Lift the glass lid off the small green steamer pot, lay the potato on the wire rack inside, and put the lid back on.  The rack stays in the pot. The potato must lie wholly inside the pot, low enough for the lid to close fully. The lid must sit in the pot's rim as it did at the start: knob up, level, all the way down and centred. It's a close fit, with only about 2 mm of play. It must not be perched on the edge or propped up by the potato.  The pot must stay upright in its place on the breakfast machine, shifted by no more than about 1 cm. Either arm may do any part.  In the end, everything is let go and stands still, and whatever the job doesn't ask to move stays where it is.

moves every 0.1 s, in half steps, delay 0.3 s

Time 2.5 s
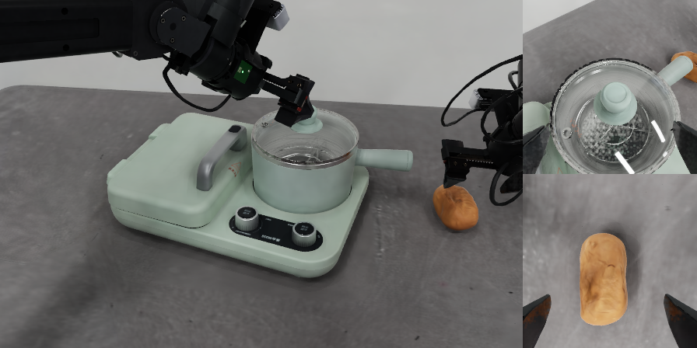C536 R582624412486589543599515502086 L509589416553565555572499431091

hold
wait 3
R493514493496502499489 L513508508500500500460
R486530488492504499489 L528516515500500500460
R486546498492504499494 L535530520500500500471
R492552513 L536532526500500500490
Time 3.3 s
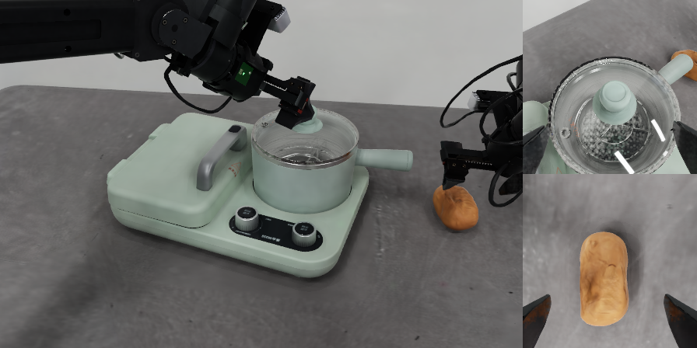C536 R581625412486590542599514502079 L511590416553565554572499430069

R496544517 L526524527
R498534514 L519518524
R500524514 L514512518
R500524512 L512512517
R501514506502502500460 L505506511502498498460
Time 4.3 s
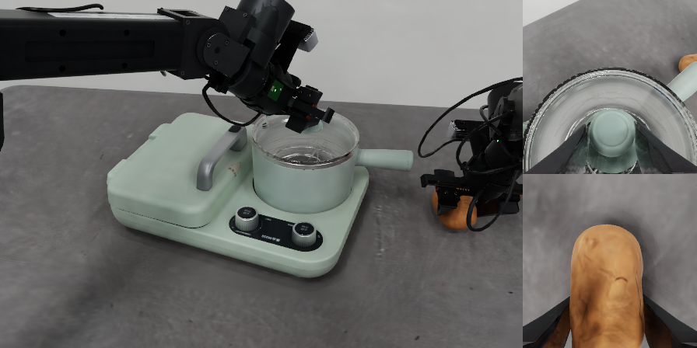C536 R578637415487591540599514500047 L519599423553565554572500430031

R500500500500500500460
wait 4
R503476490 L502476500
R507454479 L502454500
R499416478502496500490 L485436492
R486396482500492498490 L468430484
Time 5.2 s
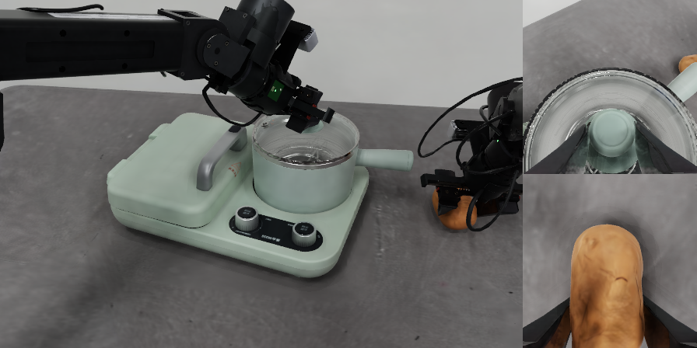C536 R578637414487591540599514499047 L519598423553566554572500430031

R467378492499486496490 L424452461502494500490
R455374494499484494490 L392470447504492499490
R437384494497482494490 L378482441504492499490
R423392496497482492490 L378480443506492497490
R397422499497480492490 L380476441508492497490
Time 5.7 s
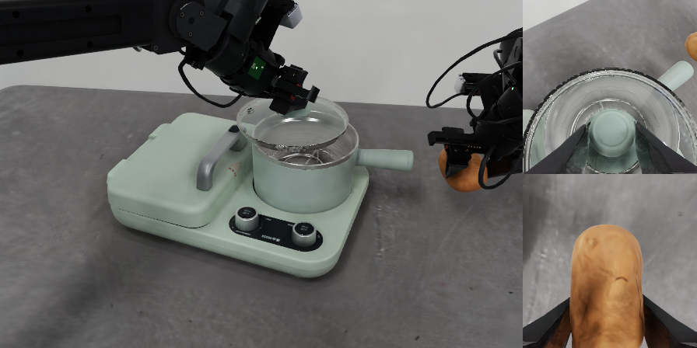C536 R573608413487590541599511507047 L504590413552567553573498431031

R381450499495480493490 L384478442508492499490
R371482500495482493490 L414482455506496499490
R370494505497486492490 L435486468
R374502508499488492490 L468490484
R376506510499488492490 L485490496
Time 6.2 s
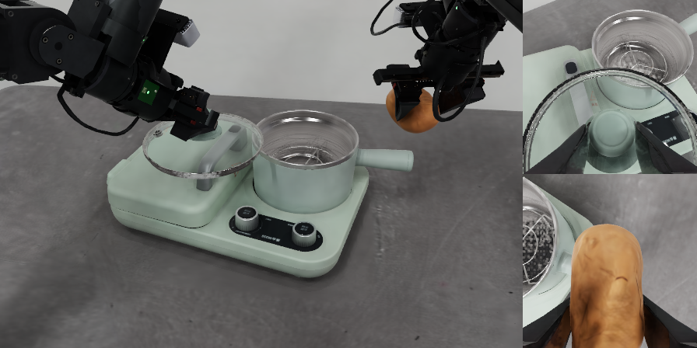C536 R545593415485591539597505525047 L478588399549566557577499436031

R406506506499492494490 L496490502
R436506502498496496490 L496490502
R474500501 L496488502
L498488502
R504502499 L498490502
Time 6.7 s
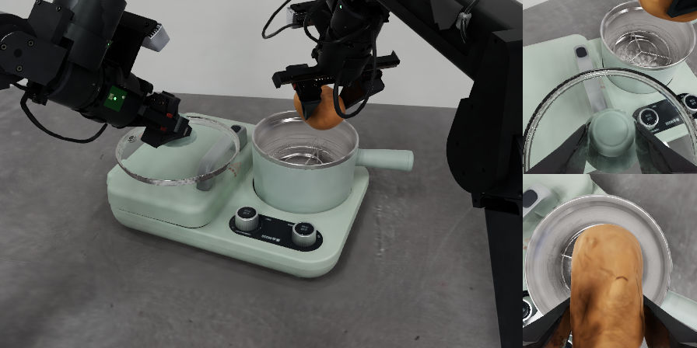C536 R521593417485591538594501535047 L476588398549566557576499436031

L498492502
L498492502
L498494502
L500496502
hold
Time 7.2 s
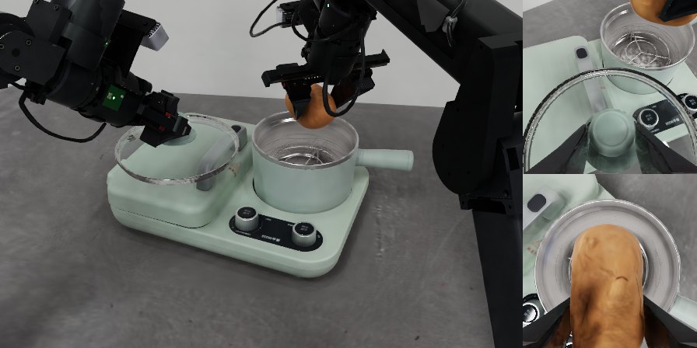C536 R521593417486592537594501534047 L476588398549565557576499435031

hold
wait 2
R497520510496500497490
R493542521489500495490
R492566519481500492490
R495576509477500493490
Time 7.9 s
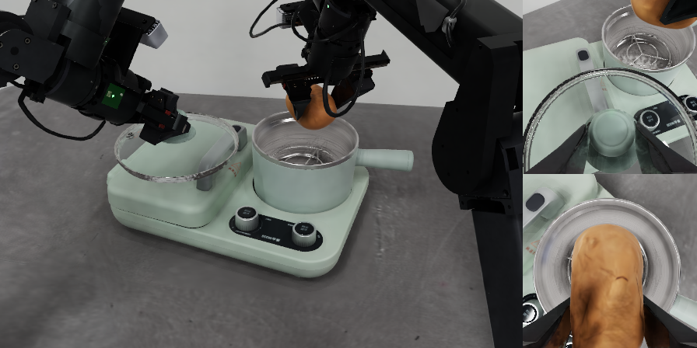C536 R521594418486592537594500533047 L476587398549565558576500435031

R500566500479500493490
R501552496483500496490
R501538496492500497490
R500530498
R498516500
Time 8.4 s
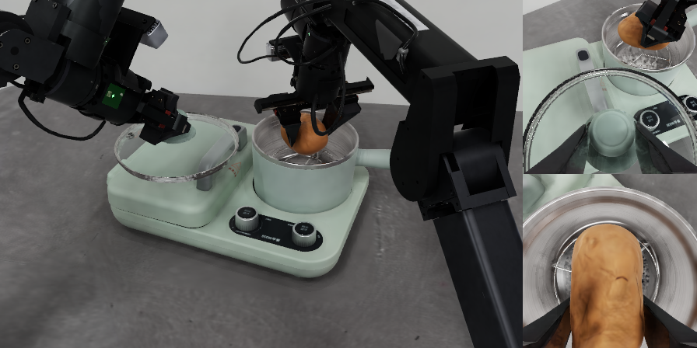C536 R520609421492597523594500533047 L476587398549565558576500435031

R496498502
R498496500502500502514
R498496500500500502514
R498496500500498502512
hold
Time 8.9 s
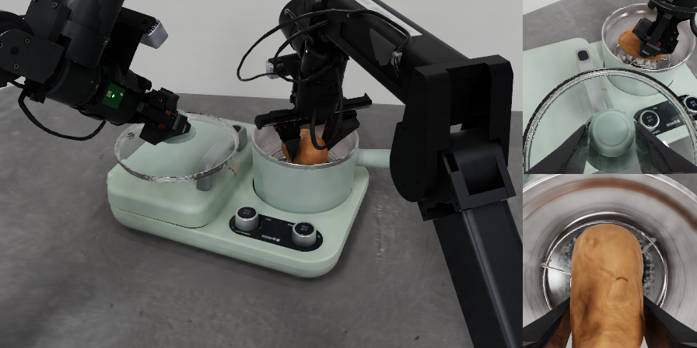C536 R520614421493597522594500533048 L476587398549565558576500435031

R499502496
hold
hold
R500474498508500503500
R501452494517500506500
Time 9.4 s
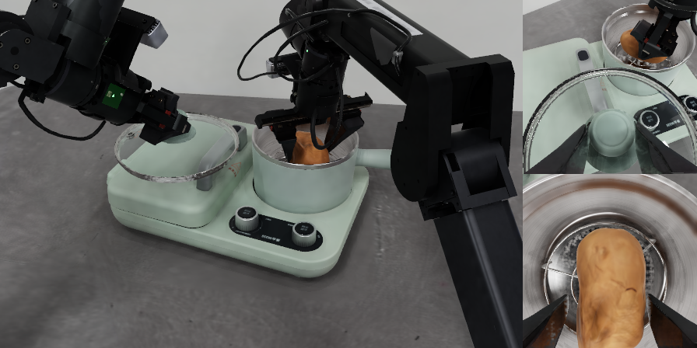C536 R520614421493597522594500533060 L476587398549565558576500435031

R503418492530500510500
R503400492536500514500
R528416468534502512531 L517500510
R554440447527504509531 L537500521
R578468432519508506519 L570502540500502500490
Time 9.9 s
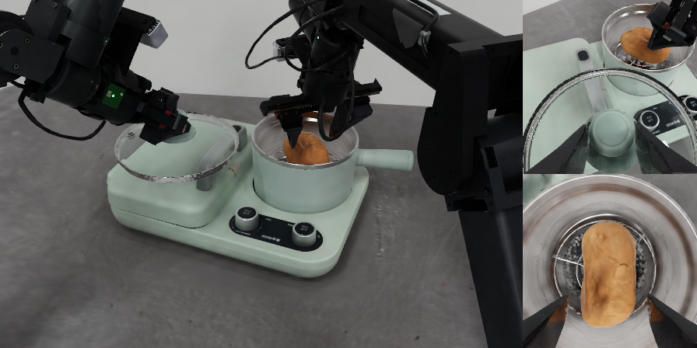C536 R522599417487592538595500533066 L476587398549565558576500436031

R588480428517510504500 L589500551500504500490
R587490426513508504500 L602500558500506498490
R581490427513506504500 L602500560
R562490446510504503500 L605504561500504500490
R542490462508502501500 L602508560498504502490
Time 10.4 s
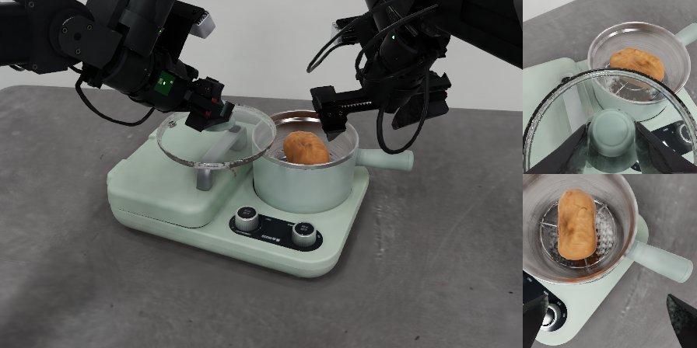C536 R540593400487586549597500526091 L493587408551565556574499433031

R518496484 L587514547499504504490
R505498495 L569518538499504504490
R498498502 L539530523
R499496504 L518540512
R499496504 L504530503
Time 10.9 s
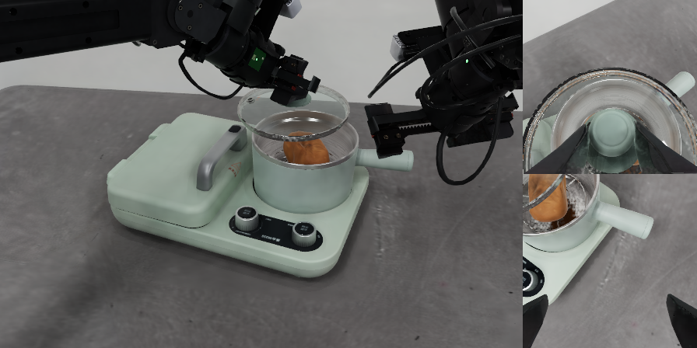C536 R550592391487584553597500523091 L517587422554564555572499430031

R498496502 L500516502
L498510500
L498510500
L498510498
L498510498
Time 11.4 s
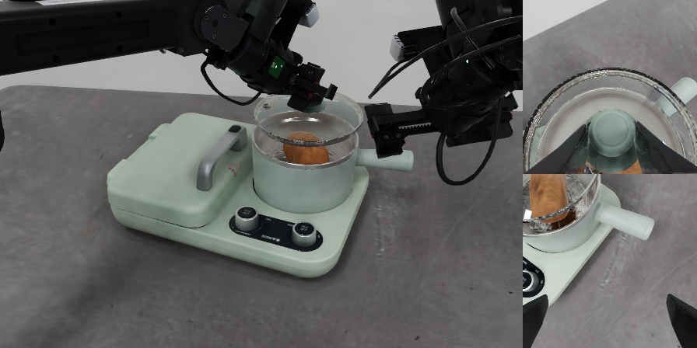C536 R549591391487584553597500524091 L519590423554564555572499430031

L498508500
L500504500
L500504500
L500504500
hold
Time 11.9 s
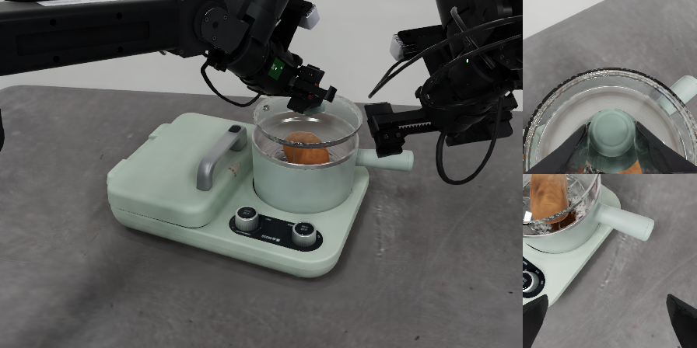C536 R549591391487583554597500524091 L519592423553565555572500430031

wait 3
L498510498
L496520497
L496522499
L498510500
L501500504
L500502502
L498506502
